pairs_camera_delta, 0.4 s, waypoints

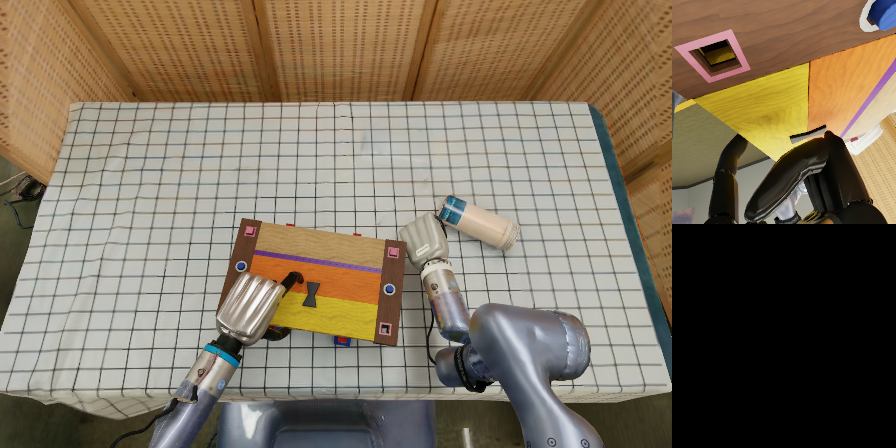R 192 47 855, 5 30 95, -39 -87 29, 18, tips -20 101 105, -40 119 134, -40 85 90, -52 87 72, -66 87 59. L -78 145 692, 70 26 67, 27 -96 9, 79, tips 21 82 127, 38 147 139, 33 85 81, 45 87 64, 61 89 53. Camera 850, -1 -38 -93

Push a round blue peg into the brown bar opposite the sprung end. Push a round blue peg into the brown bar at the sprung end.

R: position x=+1 y=+0 z=+1 rotation rx=+0.0 ry=+0.2 rz=-0.1 grip=+7 thumb thumb_x=+0 thumb_y=+0 thumb_z=+0 index index_x=+0 index_y=-1 index_z=+0 | L: position x=-1 y=+0 z=-2 rotation rx=+0.4 ry=-0.3 rz=-0.3 grip=+6 thumb thumb_x=+0 thumb_y=+1 thumb_z=-1 index index_x=+0 index_y=-1 index_z=+0 ring ring_x=+0 ring_y=+0 ring_z=+0
